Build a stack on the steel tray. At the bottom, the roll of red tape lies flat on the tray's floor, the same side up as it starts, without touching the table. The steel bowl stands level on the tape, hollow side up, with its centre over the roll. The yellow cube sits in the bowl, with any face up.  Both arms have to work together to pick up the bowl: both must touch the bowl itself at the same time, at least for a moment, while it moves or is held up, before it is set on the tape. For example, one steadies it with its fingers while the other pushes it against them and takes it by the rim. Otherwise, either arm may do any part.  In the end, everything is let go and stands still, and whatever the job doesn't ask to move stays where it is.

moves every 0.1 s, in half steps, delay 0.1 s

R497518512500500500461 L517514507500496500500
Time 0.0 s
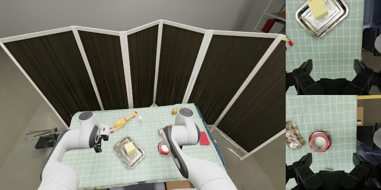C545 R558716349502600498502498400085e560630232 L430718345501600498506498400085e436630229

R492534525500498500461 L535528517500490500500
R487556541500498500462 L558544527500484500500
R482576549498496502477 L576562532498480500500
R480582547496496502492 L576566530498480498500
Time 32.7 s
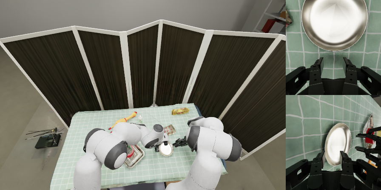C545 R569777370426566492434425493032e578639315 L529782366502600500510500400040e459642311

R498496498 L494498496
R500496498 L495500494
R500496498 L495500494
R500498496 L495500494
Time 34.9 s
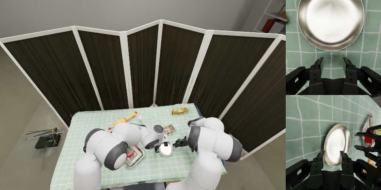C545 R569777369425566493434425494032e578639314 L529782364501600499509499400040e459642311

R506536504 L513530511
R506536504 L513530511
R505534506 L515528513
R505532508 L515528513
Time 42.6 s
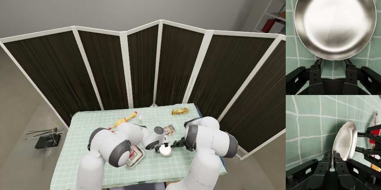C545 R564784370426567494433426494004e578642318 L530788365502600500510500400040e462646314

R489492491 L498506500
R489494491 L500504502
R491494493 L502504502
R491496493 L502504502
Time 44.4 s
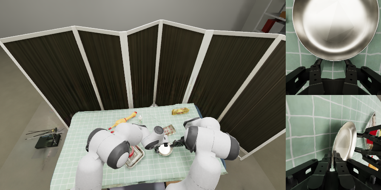C545 R562779370426567495433426492004e575638314 L528784365500600501510501400040e460643311

R485440491494498501496 L454410492496500496500
R479450490494498500496 L439416489496502496500
R475456492494498498496 L427420484494502498500
R484466495 L437438483494502498500
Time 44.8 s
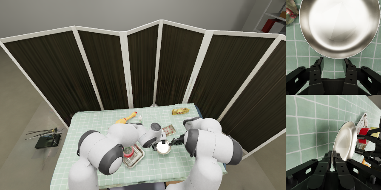C545 R557771369425566494435425491004e573634308 L522773366501600502511502401040e455636304

R474470498496500500496 L431452480494500498500
R462476501 L426462478494496498500
R448478504 L416468477494494498500
R457482508498506500496 L431472480
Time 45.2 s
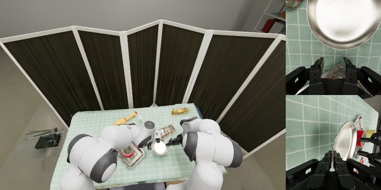C545 R550768366425565492436424491004e570631304 L511768365501600501513501401040e450631297

R453486510500506498496 L429474482498496498500
R447490512502506498496 L427474482498494496500
R437492511502506498496 L417476483498492496500
R453494512502506498496 L431478486498494496500
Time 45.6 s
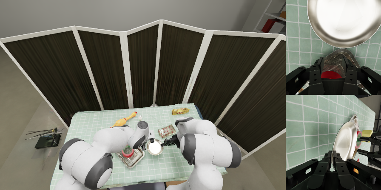C545 R541766365424564492437423491004e567630303 L500766363500600500517500401040e447628292

R449494514502506498496 L427478488500494496540
R447494516502506498496 L425478490500492496540
R436492517504506500496 L417478489500492496540
R450492518 L433480490500494496531
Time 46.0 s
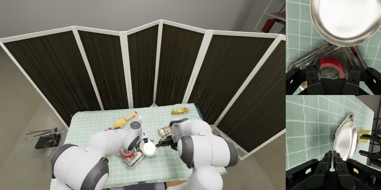C545 R528766364423563493438422491004e563629301 L487765361499600500523500403059e444626285

R446492518 L431478490500494494520
R442492517 L427478490500492494508
R432492518504504500496 L417478489500492494500
R446492520 L432480492500494496500
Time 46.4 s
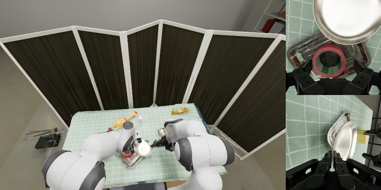C545 R517766363422562493438422490004e560629301 L475764360499600500528500404085e442624280

R442492519 L430480492500494496500
R440492521506504500496 L429480490500492496500
R428490522506506502496 L421480489500492494500
R444492521506504500496 L435480491500494494500
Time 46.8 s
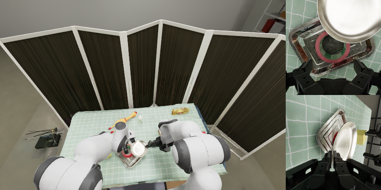C545 R506766362422562494439422490004e557629301 L463763359498600500533500406085e440623275

R444494521 L431480490500494494500
R442498523506502502496 L429478490500494496500
R434498527506504502496 L419478489500492496500
R448500528504502502496 L434480493500494496500
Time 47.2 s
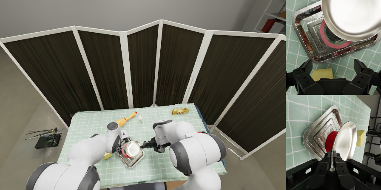C545 R496766361421562495439421489004e554629300 L451762358499600500538500408085e439623272

R449508530 L431480490500494496500
R451516534504504504496 L427480490500494496500
R449522538504504504496 L417480489500492496500
R456522541 L431480490
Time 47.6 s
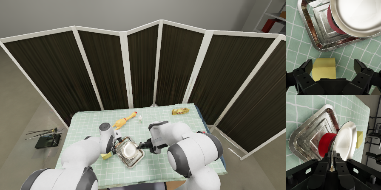C545 R490766359421562495439422488004e552629300 L441762357499600500543501410085e437622269

R464528543 L437484491498496498500
R472530548 L445488491
R476532548 L451490492498500498500
R478530546 L452492494
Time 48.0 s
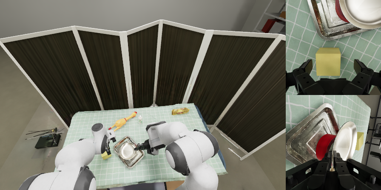C545 R485769358421562495439421488004e550631303 L429761356500600500548500413085e436622268

R480528547 L458492495498502500500
R482524547 L468498497
R484520547 L476502498
R486516547 L482508499
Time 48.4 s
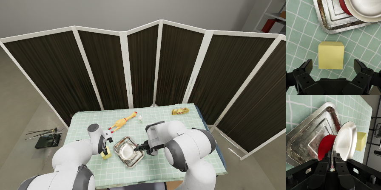C545 R484772358421561495439421488004e549632306 L424761355500600500550500414085e435622268

R486516547 L484512501
R488516547 L484514505
R488516545 L481516506
R488514545 L485514509
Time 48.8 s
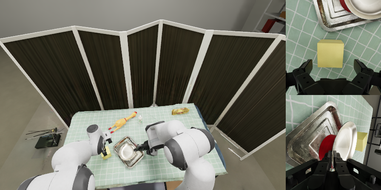C545 R484774358421561495439421488004e549633308 L423762354500600500550500414085e435622268

R488512545 L487512509
R488508547 L489508509
R488508547 L491504509500506500500
R488506543 L491504509
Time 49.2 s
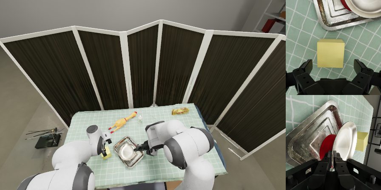C545 R483775359421561496439421488004e549634309 L422764354500600500550500414085e435622269

R491506533 L491504509
R496502522 L491504509
R501500510 L495502508
R506498502 L499500508
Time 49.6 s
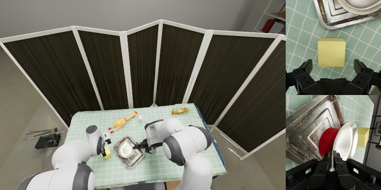C545 R481776364420561497440421488004e549636312 L421764354500600500549500413085e434622270

R506496499 L501498508
R506496497 L503498508
R504496494 L504498504
R504496494
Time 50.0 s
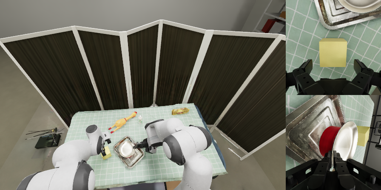C545 R482776365420560497440421488004e549636313 L421764355500600500548500412085e434622271

R504496494
R502496494
R502496494
R502496494
R502496494
R502496494
R502496494
R502496494
R500496494
R498496496
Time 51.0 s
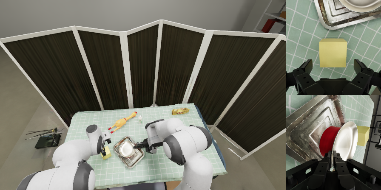C545 R482776364420560497440421488004e549636313 L421764355500600500548500412085e434622271

R498498498
R496498500
R496498500
R496498500
R496498500500500500534 L500518504
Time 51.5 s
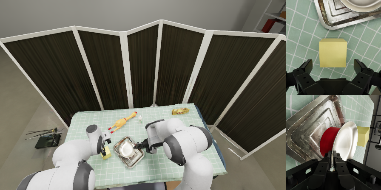C545 R483776364420560497440421488004e549636312 L421764355500600500548500412085e434622271

R496498500500500500534 L500540506
R498498502500500500534 L500560506500502498500
R500498502500500500522 L500578506
R510490503500500500510 L498580504
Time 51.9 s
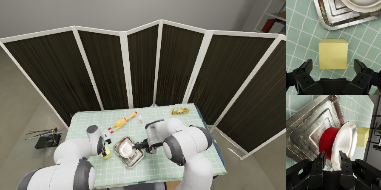C545 R482775364420560497440421488033e549636312 L421767355500600500548500412085e433623275

R520480504 L498576504
R542464505 L496558502
R560450507 L496542502
R580444509 L494526503
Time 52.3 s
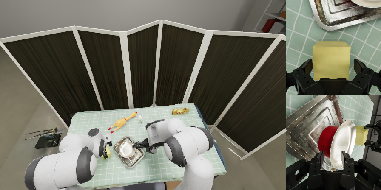C545 R483774364420560498440421487038e550635311 L422776355501600499548498412085e431625284

R585444511 L494514505
R581452511 L493508507
R570464508 L493506507
R556474507494498498500 L494506505
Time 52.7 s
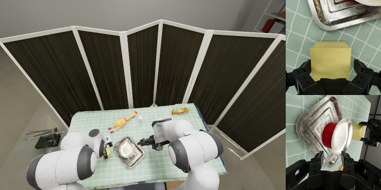C545 R494766367420560499441421486038e554630304 L422779354501600498548498412085e431626287

R546484504494498498500 L494508505
R538488503494498498500 L494508503
R532492501494498498500 L494508501
R530494501494498498500 L496506500
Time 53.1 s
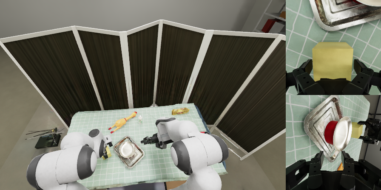C545 R501762369420560500441421486038e556629300 L421779355501600500548499412085e431626287

R530494501492498497500 L496502500
R528492500492498499500
R530492502494498500500
R526494504494498498500
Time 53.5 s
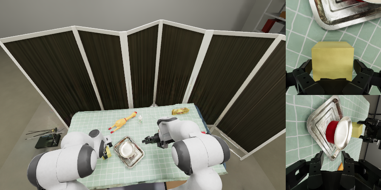C545 R504761370420560499441420487038e557629300 L421780355501600500547499412085e430626288

R522496502494498498500
R516498501494498498500
R512498499494496498500
R510498499494496498500
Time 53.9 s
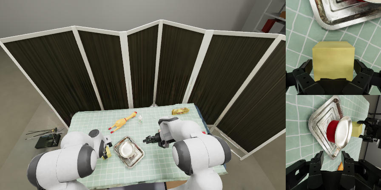C545 R505760370420560500441420487038e557628299 L421780355501600500547499412085e430626288

R512498499494498498500
R510498503
R506498504
R501500506
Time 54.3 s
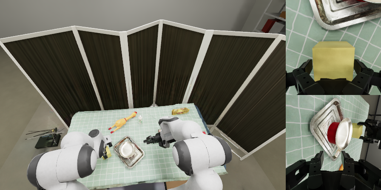C545 R506760369420560498440421488038e557628299 L421780355501600500547499412085e430626288

R500500506
R498502504
R498502502
R498504500
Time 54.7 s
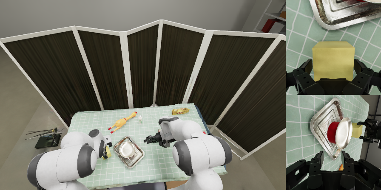C545 R507760370420561497440421488038e557628299 L421780355501600500547499412085e430626288

R498504500
R498504500
R498504500
R498504500
R498504500
R498504500
R498504500
R498504500
R498504500
R498504500
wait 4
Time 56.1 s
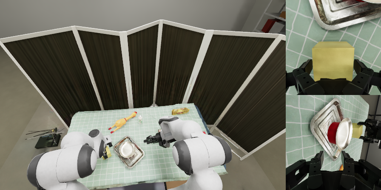C545 R507760370420561497440421489038e557628299 L421780355501600500547499412085e430626288

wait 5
L500500498500500500460
L500500498500500500460
L500500498500500500460
L500500498500500500460
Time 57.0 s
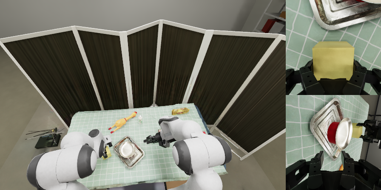C545 R507760370420560497440421488038e557628299 L421779355501600500547499412063e430626288

L500502498500500500460
L500504498500500500460
L500504498500500500460
hold
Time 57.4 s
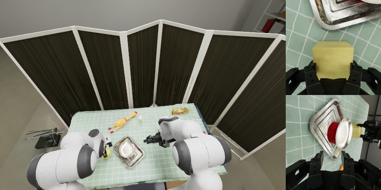C545 R506760370420560497440421488038e557628299 L421779355501600500547499412057e431626287

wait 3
L500486498
L500468500
L500438500
L500408500
L518380505
L533362509
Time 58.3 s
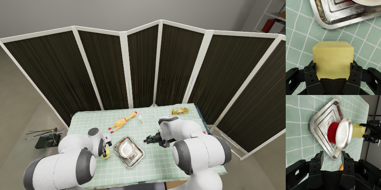C545 R506760370420560497440421488038e557628299 L421773354500600498547498412057e432624281

L563386511
L587416515
L599448514502494498490
L605476515500494498490
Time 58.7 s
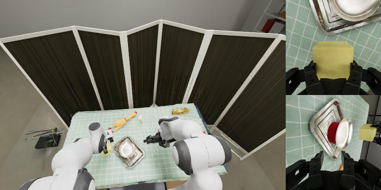C545 R506760370420560497440421488038e557628299 L428758356499600500545500411057e436622265

L607490515500494496490
L605494519500494496490
L604494523500494496490
L606494525498494496490
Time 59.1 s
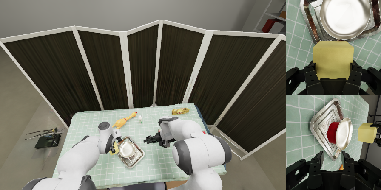C545 R506760370420560497440421488038e557628299 L442756356498600500545501411057e438622263

L608496527499494494490
L608510527497494494490
L602520525497494494490
L592528524495494494490
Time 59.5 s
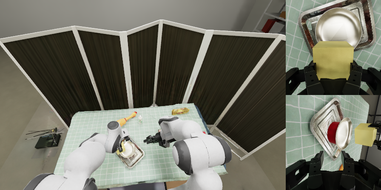C545 R507760370420560497440421488038e557628299 L455755357497600502545503411057e440622264

L572526524497494494490
L554532525497494494490
L540534523499494494490
L534534521499494494490
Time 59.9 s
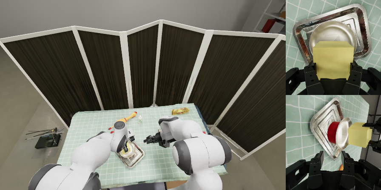C545 R507760370420560497440421488038e557628299 L463758358498600500545501411057e441623269

L530532521498494496490
L531528519
L526520520
L522520520
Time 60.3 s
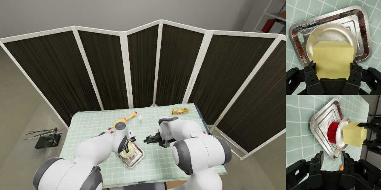C545 R507760370420560497440421488038e557628300 L465763358499600499546500411057e441623275

L520520520
L518522520
L518520520
L516516519
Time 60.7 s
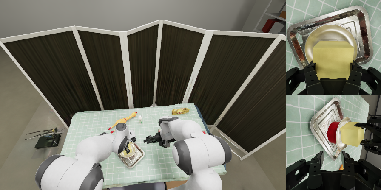C545 R507760370420560497440421488038e557628300 L466765358499600499546500411057e441624277

L516512519
L516508519
L516506519
L514504519
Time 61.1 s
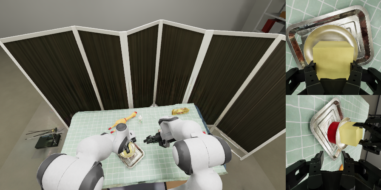C545 R507760370420560497440421488038e557628300 L466766358499600499546499411057e441624279

L514504519
L515506517
L509506513
L503506506
